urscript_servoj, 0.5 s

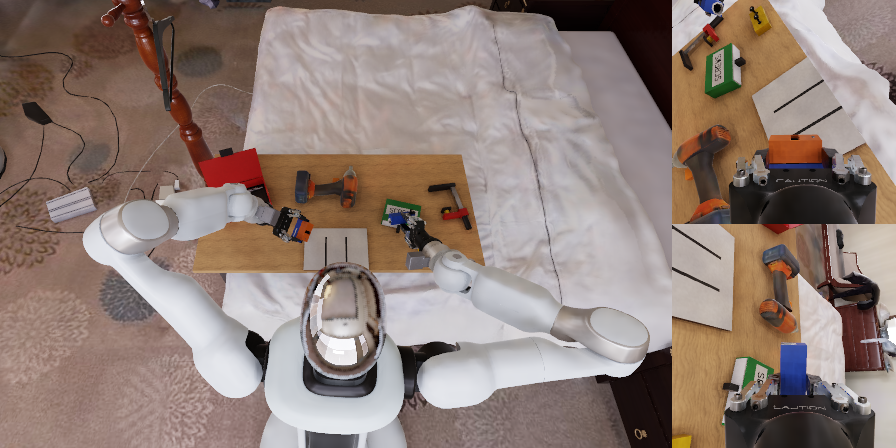R joints 70 13 -117 135 19 -30 2, 497 -175 311, 82 34 -47, 51 -3 86, 30. L joints -86 -55 141 -108 -55 -22 24, 463 134 262, 19 -56 -81, -86 31 -41, 60. Camera -168 6 1376, 51 2 -86, 5 -100 1
servoj([1.2269, 0.2221, -2.0471, 2.3503, 0.3328, -0.5233, 0.0313]) # right
rq_move(179) # right
servoj([-1.5022, -0.9647, 2.4626, -1.8892, -0.9651, -0.3849, 0.4220]) # left
rq_move(104) # left

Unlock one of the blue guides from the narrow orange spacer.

servoj([0.9426, 0.2785, -2.0247, 2.3834, -0.2510, -0.7281, 0.0603]) # right
rq_move(255) # right
rq_move(206) # left
